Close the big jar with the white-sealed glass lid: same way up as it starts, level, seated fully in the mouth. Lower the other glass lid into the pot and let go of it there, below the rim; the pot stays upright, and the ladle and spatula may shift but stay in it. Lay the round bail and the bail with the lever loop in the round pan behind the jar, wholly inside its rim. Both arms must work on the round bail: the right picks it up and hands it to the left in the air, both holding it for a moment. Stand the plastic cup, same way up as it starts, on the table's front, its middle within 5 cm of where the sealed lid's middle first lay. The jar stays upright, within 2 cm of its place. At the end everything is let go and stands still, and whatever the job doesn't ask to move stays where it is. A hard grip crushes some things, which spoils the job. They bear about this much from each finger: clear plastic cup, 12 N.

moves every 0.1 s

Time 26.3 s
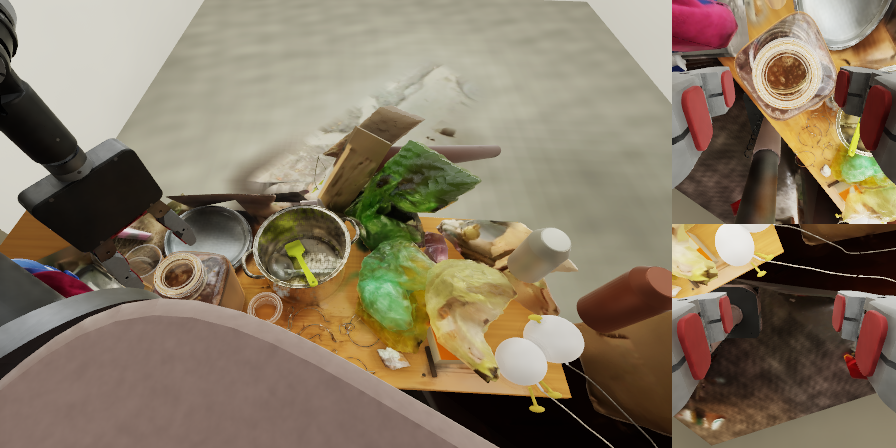C556 R635624250501600497588498452106e641570222 L412645324500600500561500579106e357559313 E529556

L501497501
hold
hold
L511500495501503501500
L521501490502505502500
L536502483504510503500
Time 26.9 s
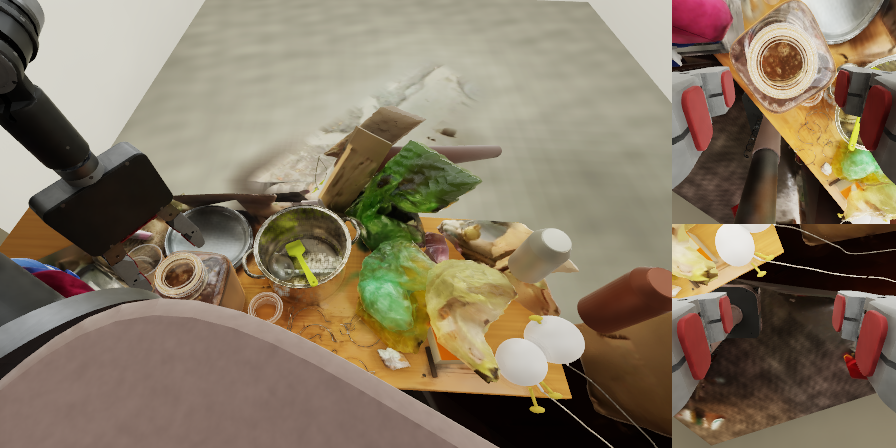C556 R635624250501600497588498452106e641570222 L419645321498600502564500577106e367558321 E529556

L548502477505513504500
L554502475506516504500
L555502473506517505500
L554503473506517505500e629487514
L553505475506516505500e616491490
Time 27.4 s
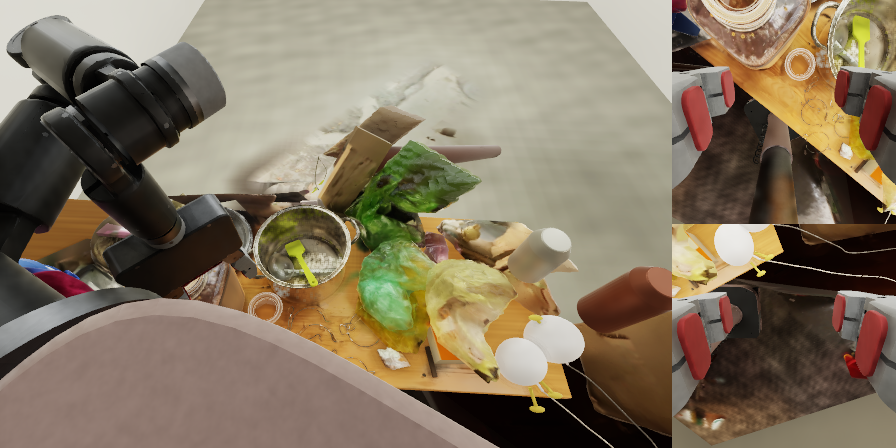C556 R635624250501600497588498452106e641570222 L447646307492599513582499558106e420552342 E529556

L545514478505515505500
L535521484506514505500
L522532492505508504500
L513542499504502503500
L502552505503500502500
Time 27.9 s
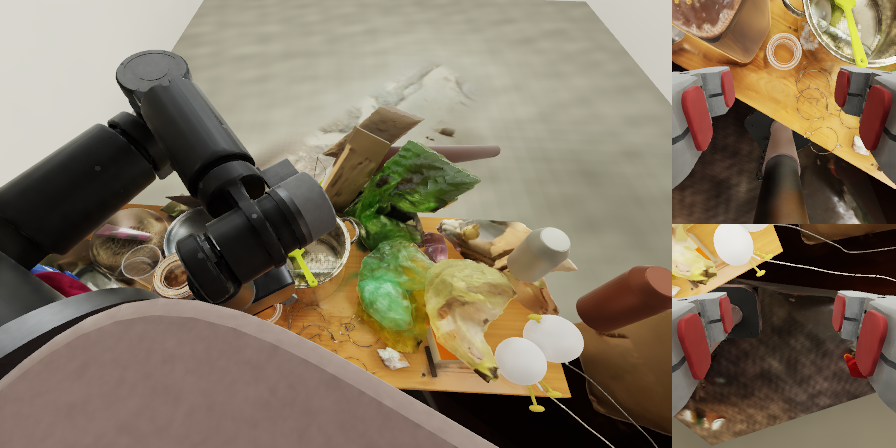C556 R635624250501600497588498452106e641570222 L461663303488596524589500545106e449558332 E529556

L495558509503500502500
L491560510503500503500
L491560511504500503500
L490558511504500502500
L491556511503500502500
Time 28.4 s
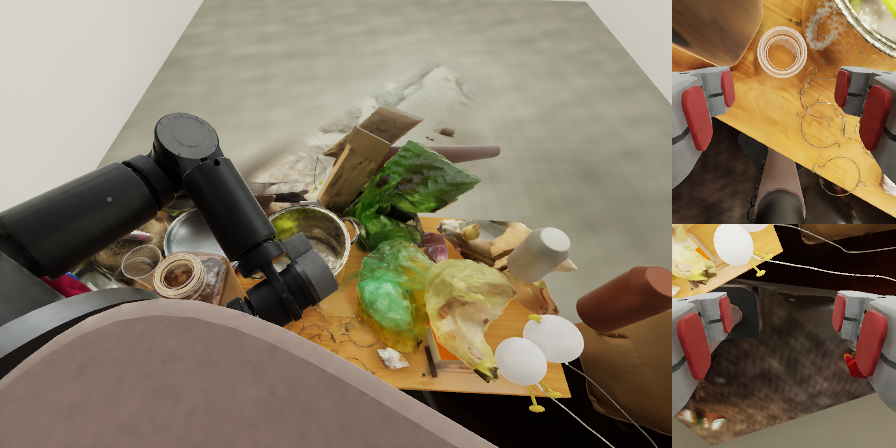C556 R635624250501600497588498452106e641570222 L459694309485594530589499545106e450575328 E529556

L491550512
L491545512
L492534510
L493525507
L496513504
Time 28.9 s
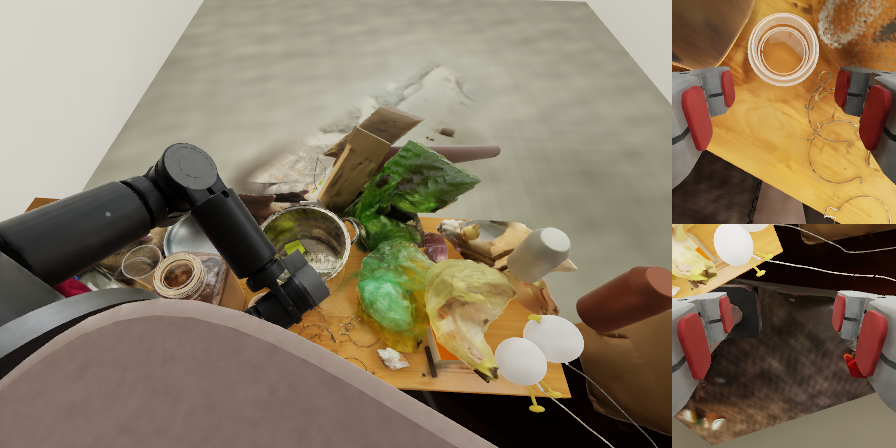C556 R635624250501600497588498452106e641570222 L456712314484594531589500546106e447584326 E529556

L498503501
hold
hold
L497509503
L495518507
L494520508
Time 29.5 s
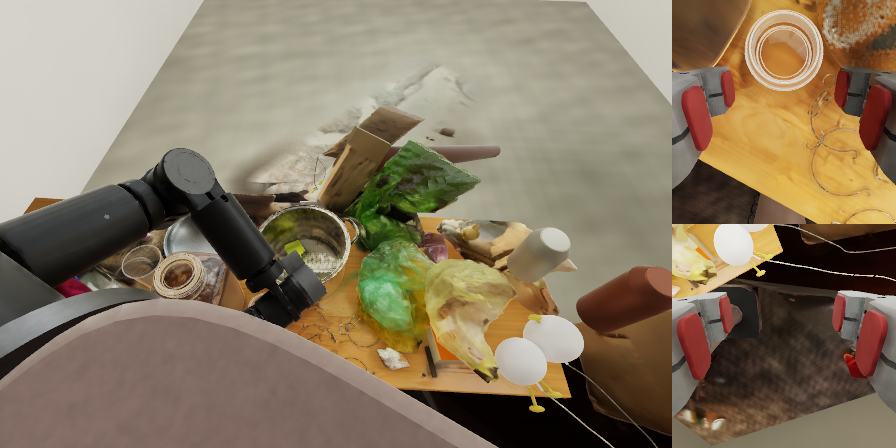C556 R635624250501600497588498452106e641570222 L455717316485594531589500545106e445587325 E529556

L494519507
L495516505
L496514504
L498508502500500500468
L499502501500500500468
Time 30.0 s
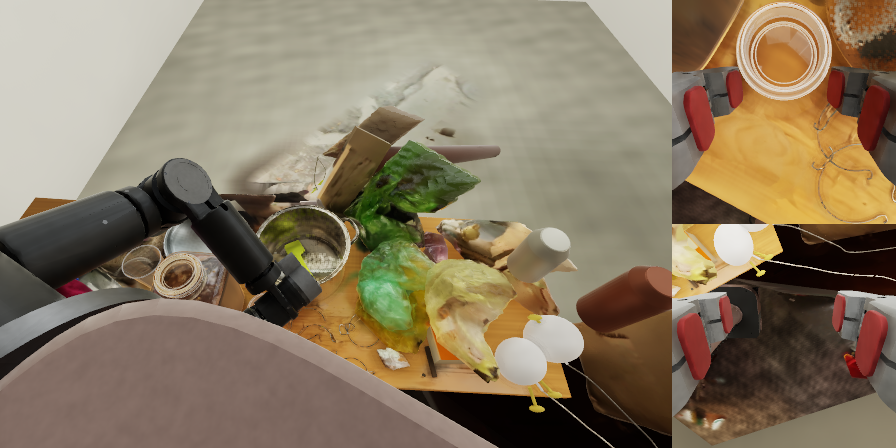C556 R635624250501600497588498452106e641570222 L453724318484594531589500546082e443590324 E529556

L500500500500500500495
hold
hold
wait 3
L501492497
L502485495
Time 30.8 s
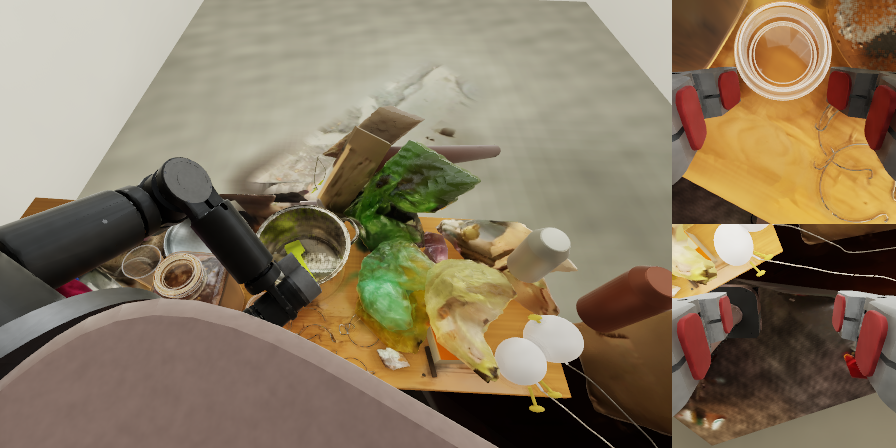C556 R635624250501600497588498452106e641570222 L453722318484594531589500545077e443589324 E529556

L503483495
L503484495
L503491497
L502498499
L500500500
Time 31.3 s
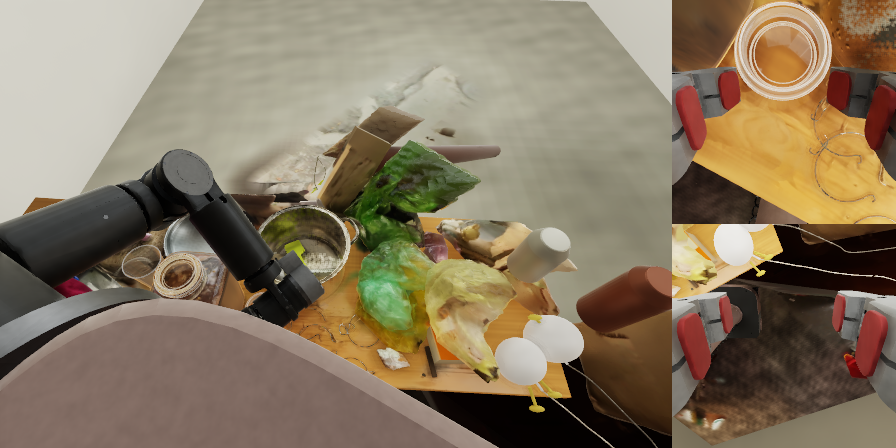C556 R635624250501600497588498452106e641570222 L454717316484594531589500545077e445586326 E529556

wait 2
L502489497
L503479493
L507464488
L509452484
L511446483
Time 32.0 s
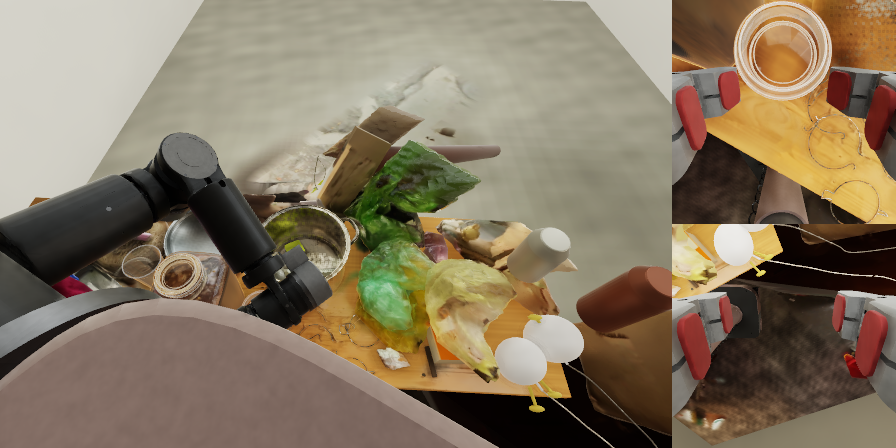C556 R635624250501600497588498452106e641570222 L456700310484594531589500546077e448579327 E529556

L512445483
L513451491
L514457500
L515467515499508499500
L516475527497515499500
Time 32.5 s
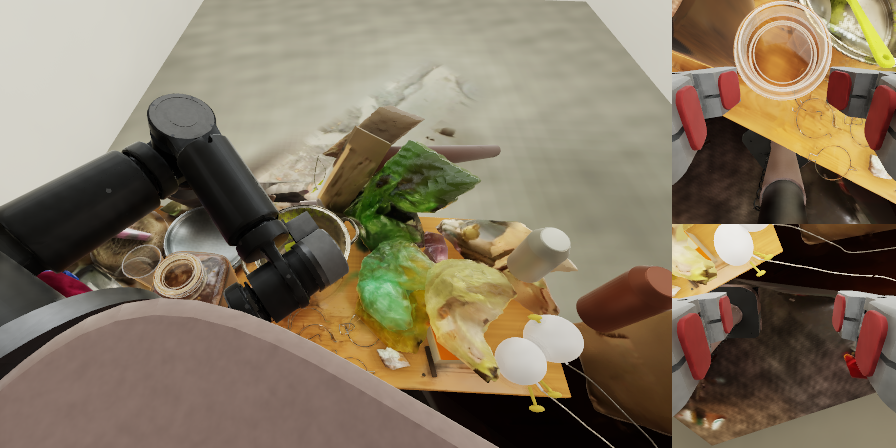C556 R635624250501600497588498452106e641570222 L463678310487594530593501537077e450566330 E529556

L516482542497517499500
L518487553497517499500
L518489558497517499500
L518490559497517499500
L516491555497516499500
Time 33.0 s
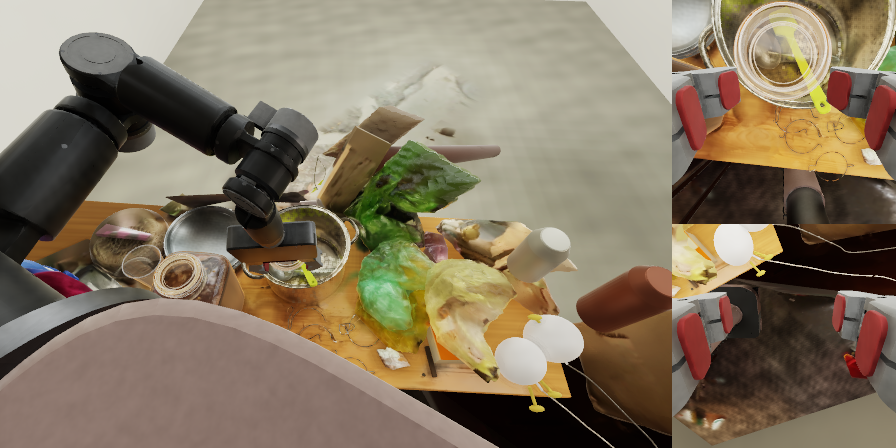C556 R635624250501600497588498452106e641570222 L473672337498596526600502502078e428556341 E529556

L515491552498515499500
L511497541498511499500
L508503530498508499500
L504511518499504499500
L501517510
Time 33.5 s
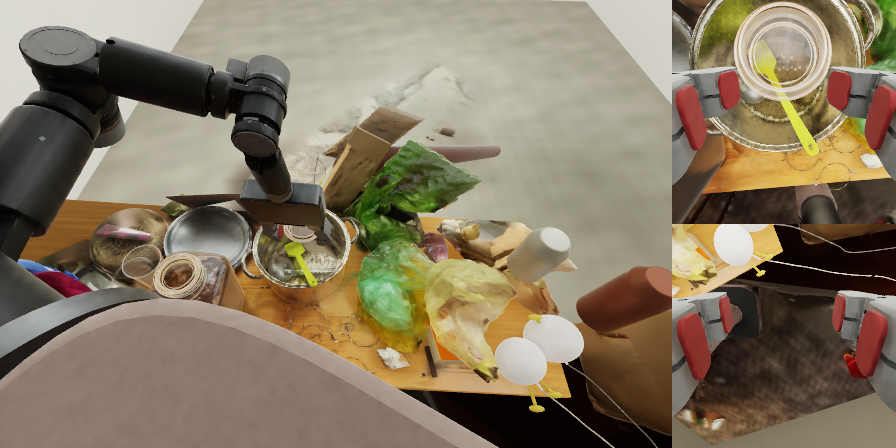C556 R635624250501600497588498452106e641570222 L478673354504597524599499486078e418555343 E529556

L500511504
L499503501
hold
hold
L500509502
L501519505
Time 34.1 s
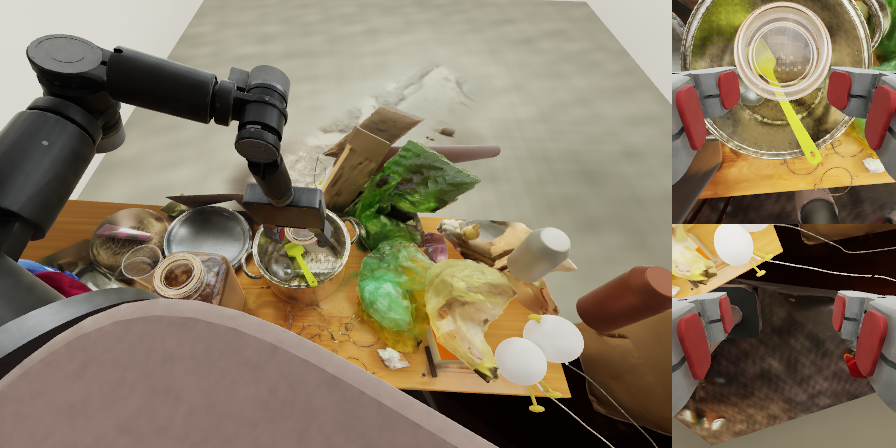C556 R635624250501600497588498452106e641570222 L478677356504597523599499486078e419558343 E529556

L500532507501500501500
L500541509
L500544509
L500542509
L499539508
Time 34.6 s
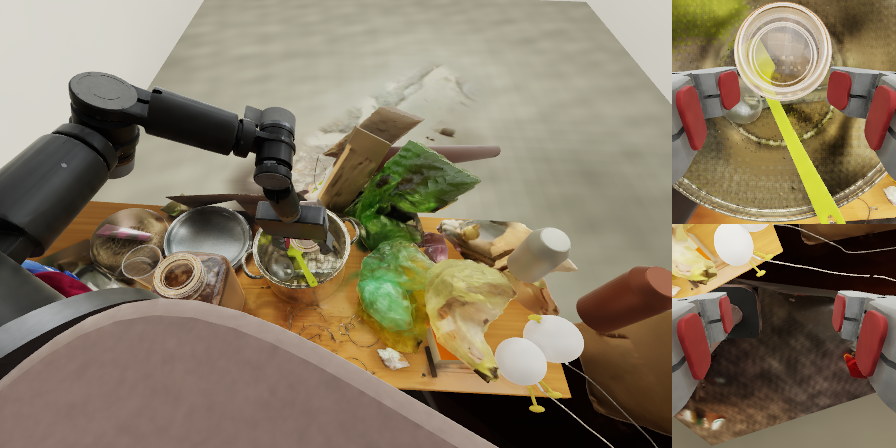C556 R635624250501600497588498452106e641570222 L479698361504597524599500486078e423569341 E529556

L500537507
L500528505
L499519503
L500515503
L500514502
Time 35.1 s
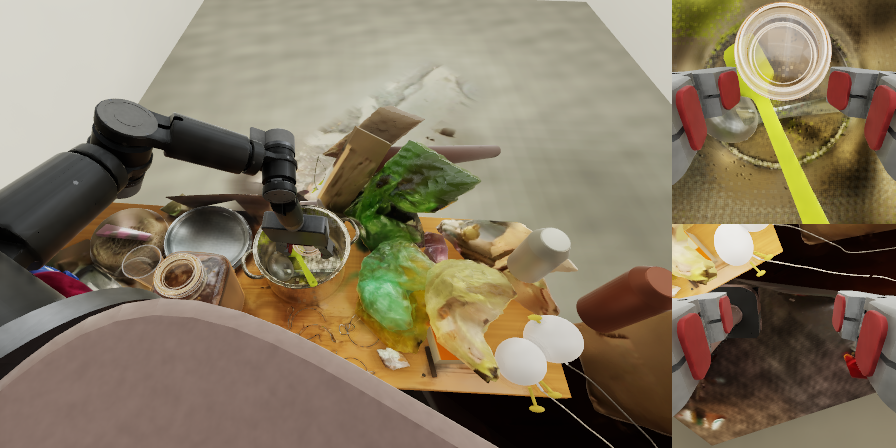C556 R635624250501600497588498452106e641570222 L479710364503597525599500486078e426576338 E529556

L499508501
hold
hold
hold
L500500500500500500520
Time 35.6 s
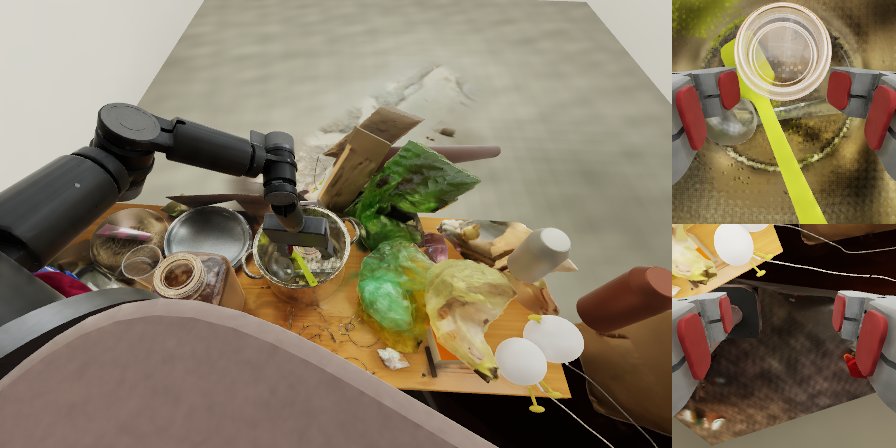C556 R635624250501600497588498452106e641570222 L479711364503597525599500486080e427577338 E529556

L500500500500500500520
L500500500500500500522
L500499500500500500515
L499486497500500500506
L499474494
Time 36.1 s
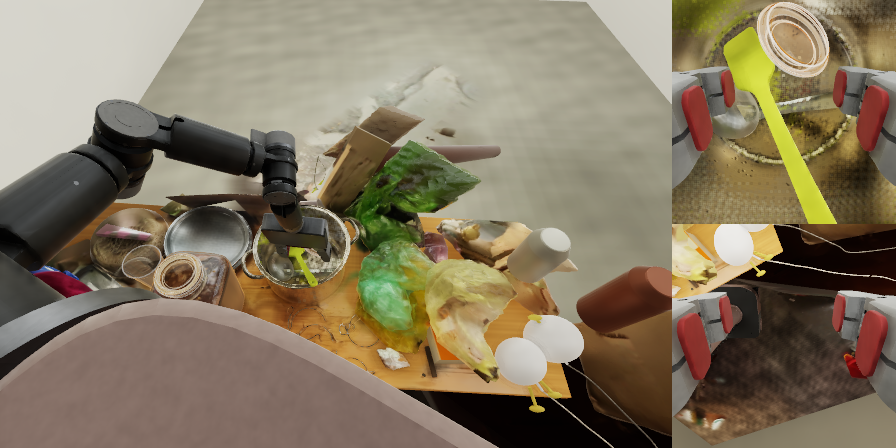C556 R635624250501600497588498452106e641570222 L479708362503597524599501486106e426575339 E529556

L500457491
L500446488
L501441489
L500441489
L500454491
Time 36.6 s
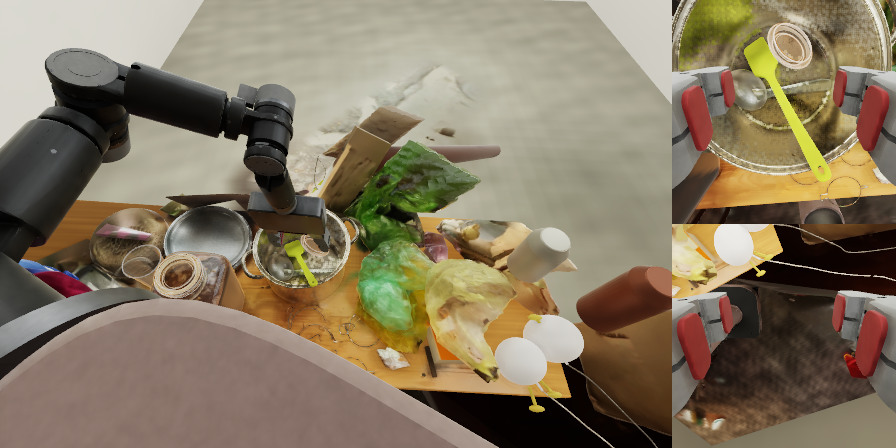C556 R635624250501600497588498452106e641570222 L478681356503597524599500485106e420561343 E529556

L500468494
L501484497
L501495500
hold
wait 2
L505499495499494499500
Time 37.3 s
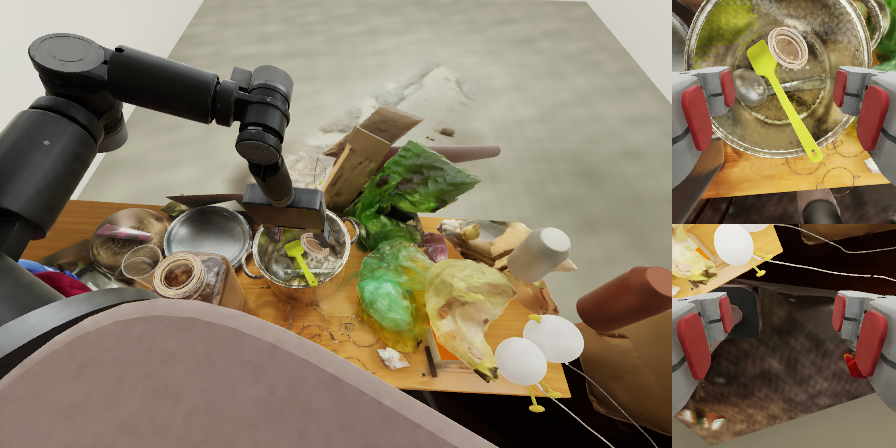C556 R635624250501600497588498452106e641570222 L478675354503597524599500488106e420557343 E529556

L509499491498489499500
L515499484496483498493
L520498478495478496493
L522498474495475496496
L523498474495474496494
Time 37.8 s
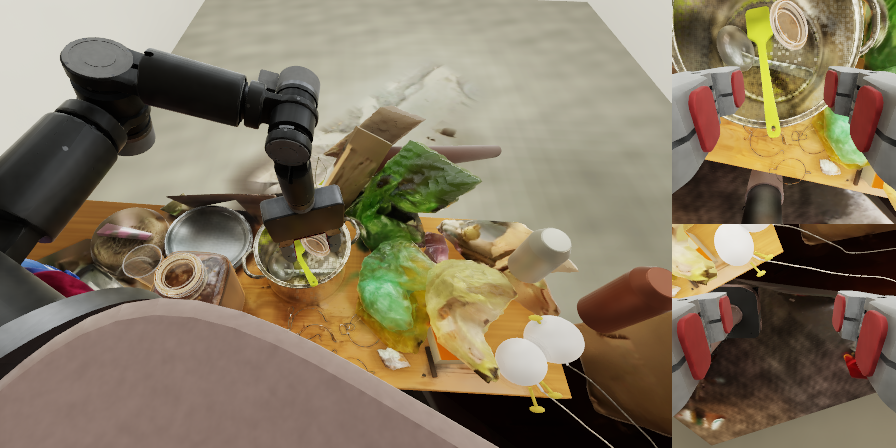C556 R635624250501600497588498452106e641570222 L487674345501598518596494527090e430557341 E529556

L523498474495474496500
L523498474495474496496
L523498473495474496490
L523498473495474496500
L523498474495475496492
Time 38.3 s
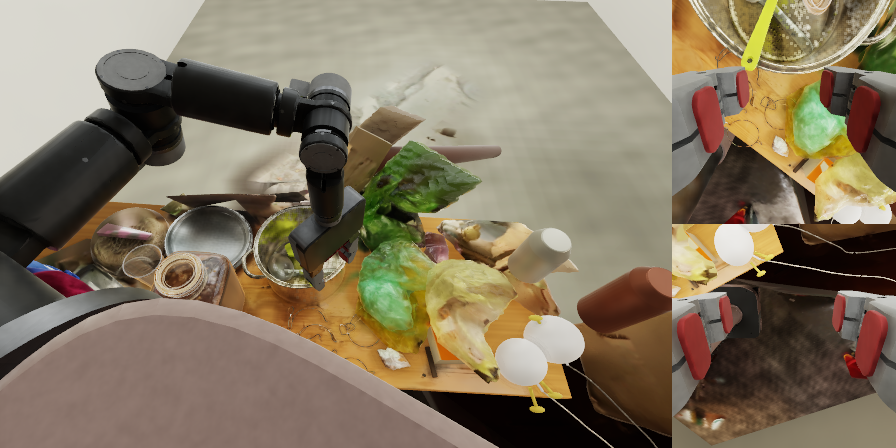C556 R635624250501600497588498452106e641570222 L499673331502600509571492570079e440559337 E529556

L522498474495475496500
L522498474495474496496
L523498474495474496495
L522500474495474496496
L521502475495474496495
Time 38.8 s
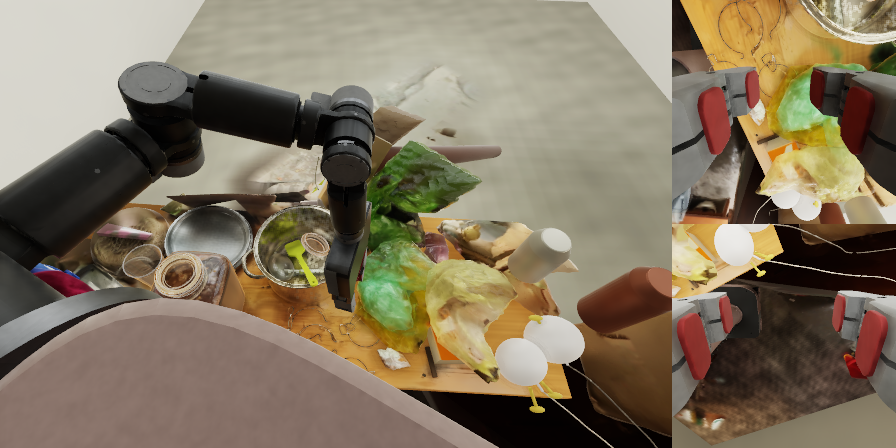C556 R635624250501600497588498452106e641570222 L510673318507600502527496596063e447561334 E529556

L517512480496476496500
L513521484497478496494
L507534490498483496484
L504544493499487497500
L499553497500488497494
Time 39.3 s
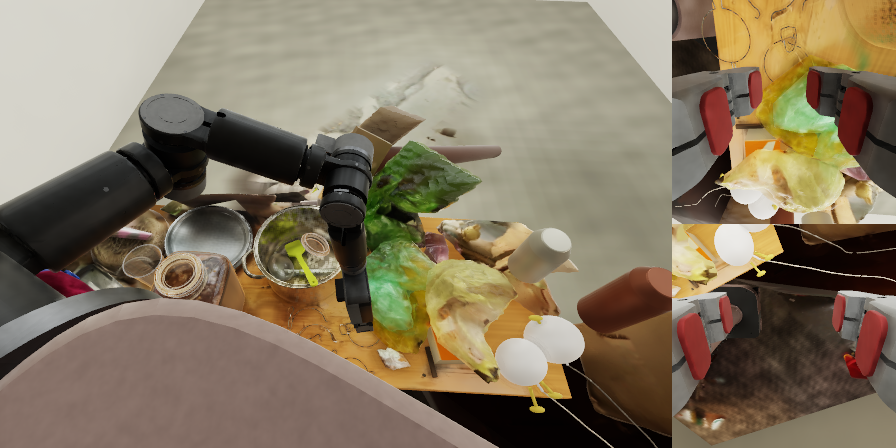C556 R635624250501600497588498452106e641570222 L517689311515599501492500600045e448570331 E529556

L497558500500488497492
L496551499500492498505
L495542500500494499500
L497534501500497500500
L497531500
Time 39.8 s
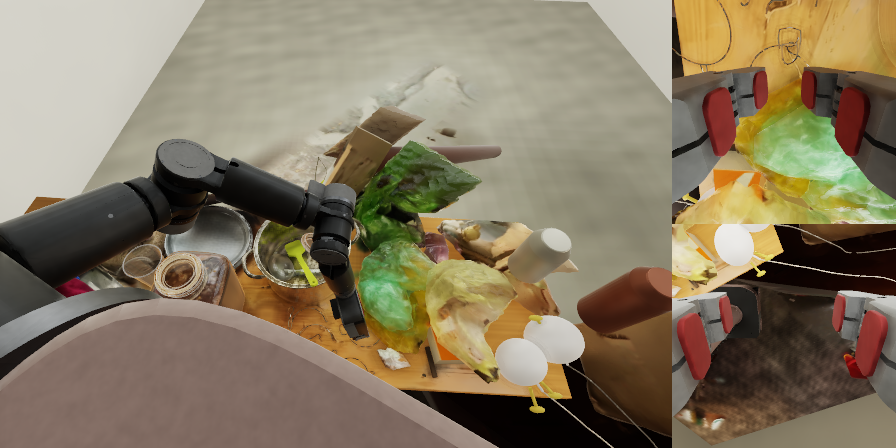C556 R635624250501600497588498452106e641570222 L515712313517598504480500598040e447583326 E529556

L498526500
L498523500
L499512500
L499503499
hold
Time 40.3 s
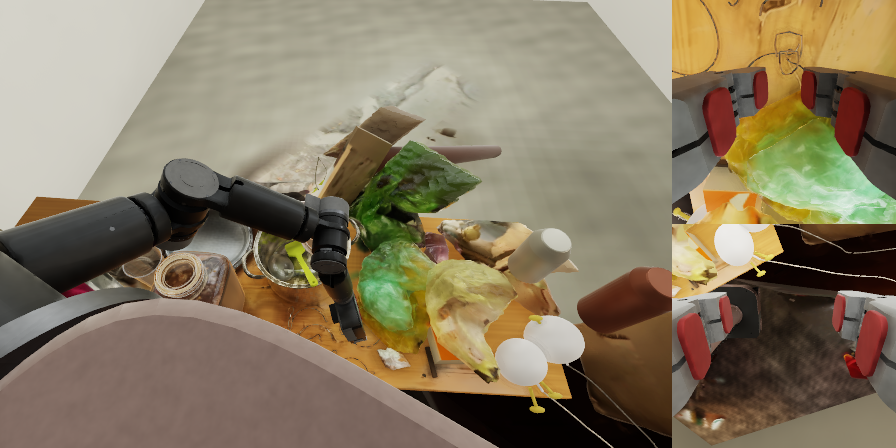C556 R635624250501600497588498452106e641570222 L515720313517598504480500598041e447588322 E529556

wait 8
L500505502500498500500
L499510504500496500500
L499510502500497500495
L499507500500498500495
L500506500
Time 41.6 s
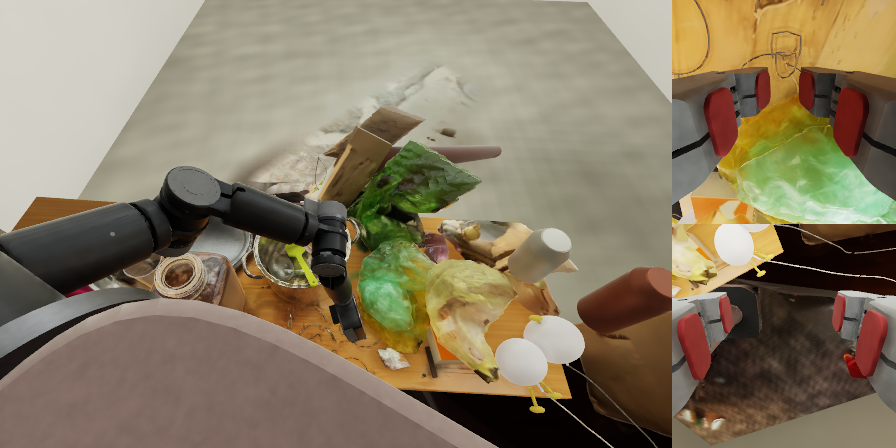C556 R635624250501600497588498452106e641570222 L515723314517598505476500597035e448590320 E529556

L500506500
L500503500
L499501499
hold
hold
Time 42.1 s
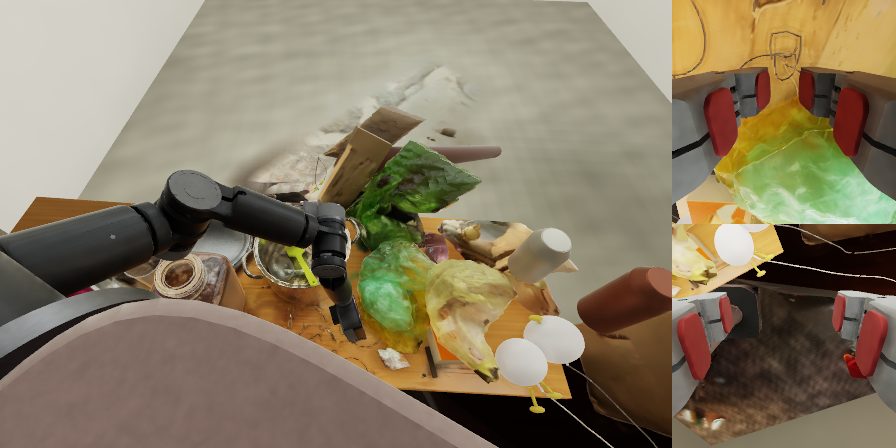C556 R635624250501600497588498452106e641570222 L514725314517598505475500597035e448591319 E529556

hold
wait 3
L500501500500500500496
L500503500500500500494
L500503500
L500503499
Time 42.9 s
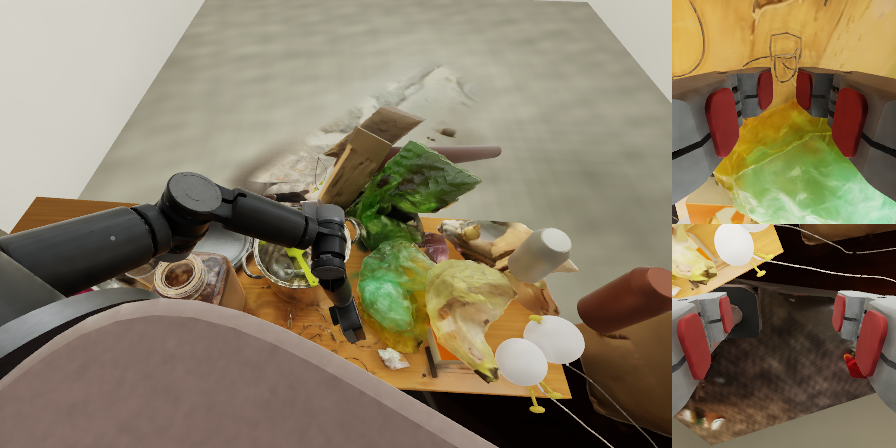C556 R635624250501600497588498452106e641570222 L514726314517598505475500597029e448591319 E529556

L501502499500500500487
L500501500500500500489
hold
L500500500500500500506
hold
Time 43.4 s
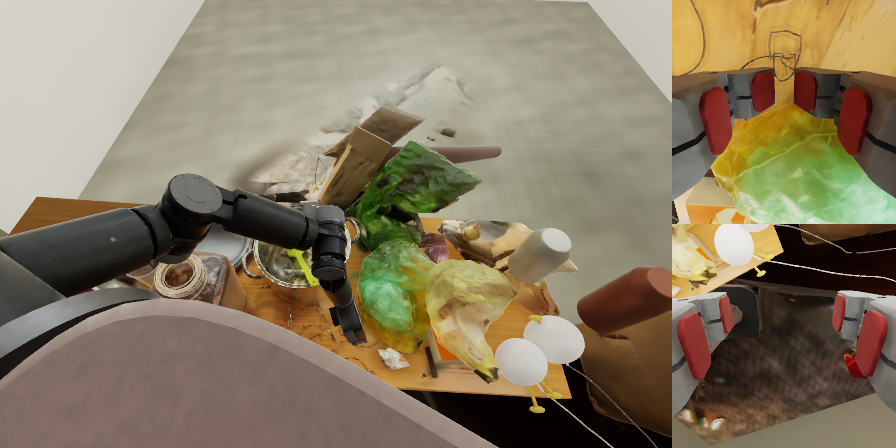C556 R635624250501600497588498452106e641570222 L515726314517598505475500597017e448592319 E529556

hold
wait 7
L500498500
L500495500
L500494501
L501495501
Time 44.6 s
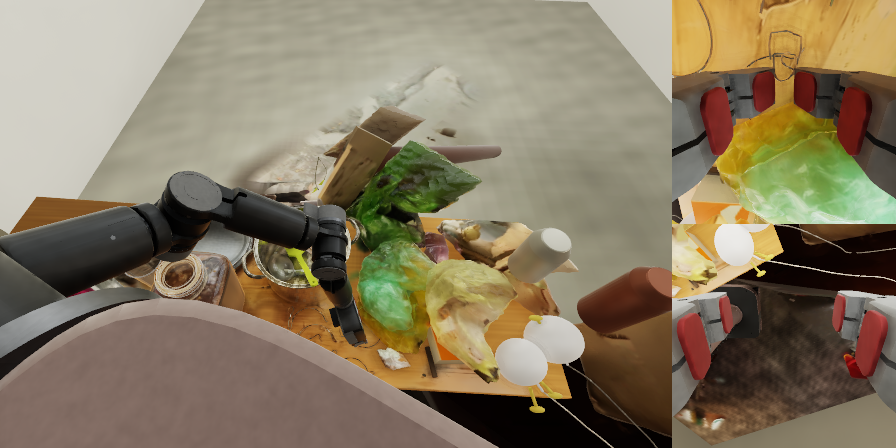C556 R635624250501600497588498452106e641570222 L515725313517598504476500597017e448591319 E529556

L501492500
L500488500
L500486501
L501487501
L501492501
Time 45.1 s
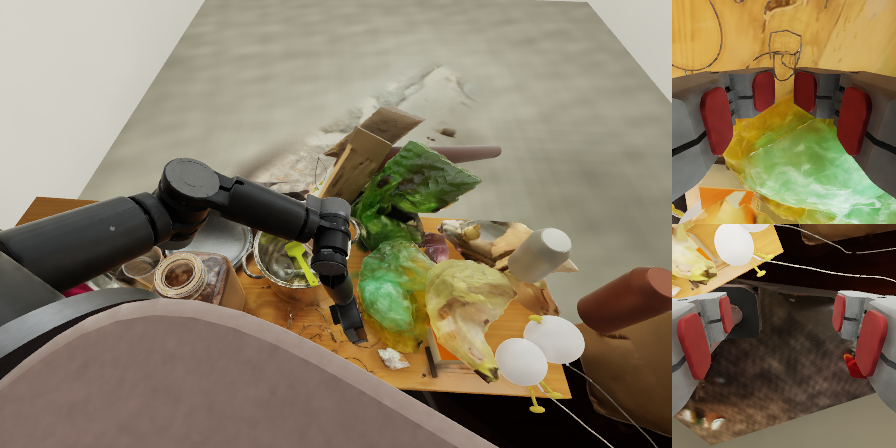C556 R635624250501600497588498452106e641570222 L515719313517598504476500597017e448587322 E529556

L500498501
hold
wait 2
L500488501
L500477500
L501469501
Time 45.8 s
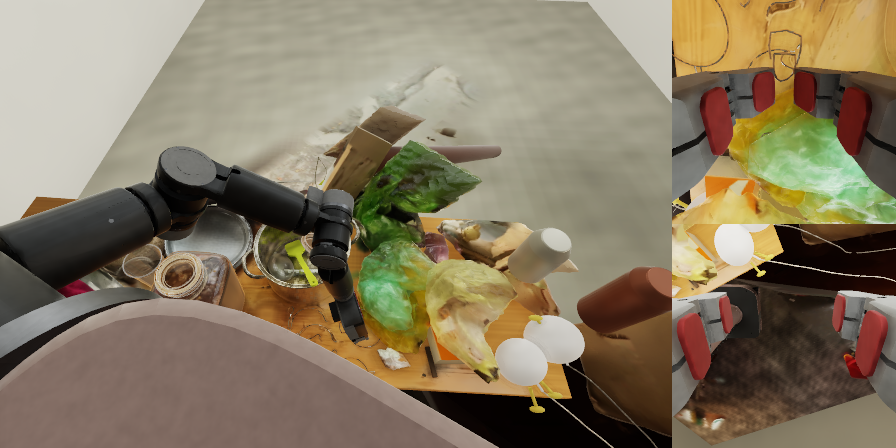C556 R635624250501600497588498452106e641570222 L514713313517598504475500597017e447583326 E529556

L501465501
L499460501500499499500
L496456500500498498500
L492447500501497497500
L489440500501496497500
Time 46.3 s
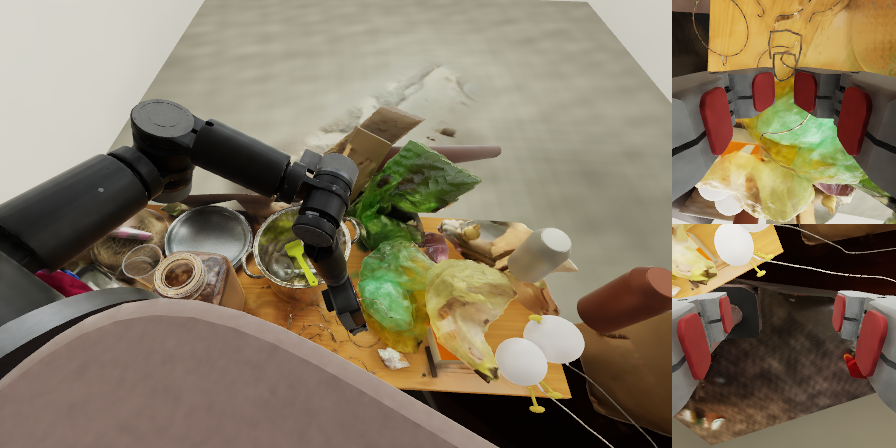C556 R635624250501600497588498452106e641570222 L511689312519598505472501596017e441571334 E529556

L483444505501496497500
L477451510501495497500
L467462518501493499500
L460470524501492500500
L453477529500492499500
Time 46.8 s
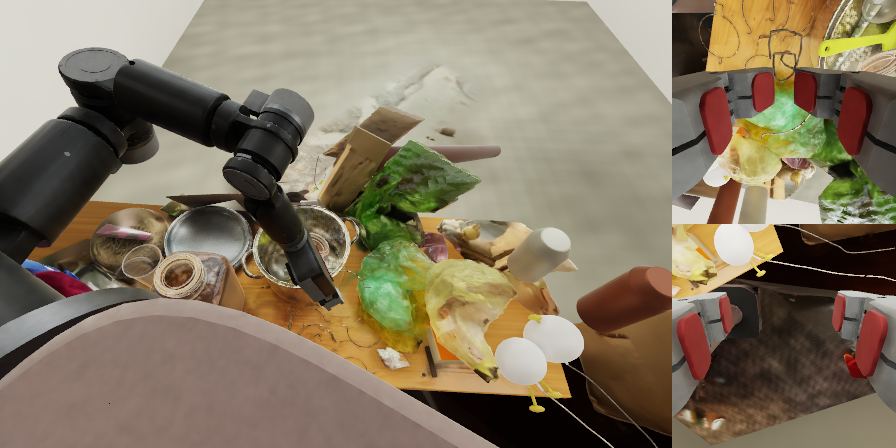C556 R635624250501600497588498452106e641570222 L494668320521597509461500592017e423560341 E529556

L450481532500492499500
L448482532500491500500
L448482532500491500500
L448484532500491500500
L448485533500491500500
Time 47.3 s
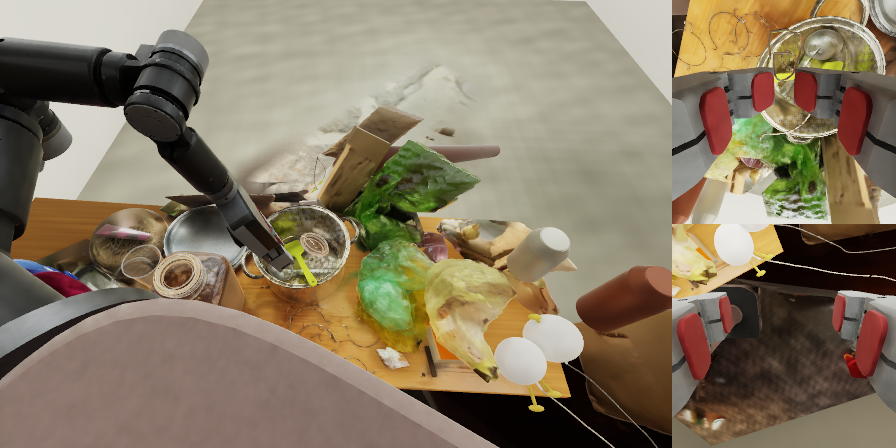C556 R635624250501600497588498452106e641570222 L466659337519598511447500585017e390557338 E529556

L447489533500490500500
L447493532500490499500
L446498531500489500500
L445501532500487500500
L445505532499488500500
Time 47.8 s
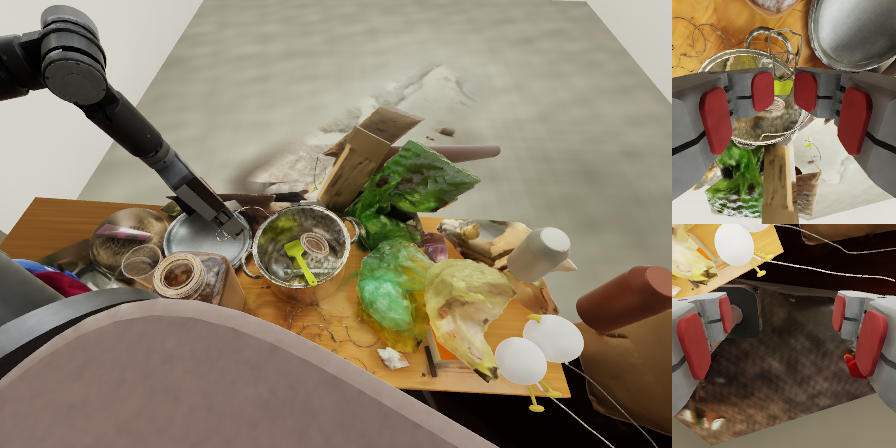C556 R635624250501600497588498452106e641570222 L438657354517597515433500574017e365558322 E529556

L445509532499488500500
L446512531500487501500
L446514529499487501500
L452521525499488500500
L458528522499488500500
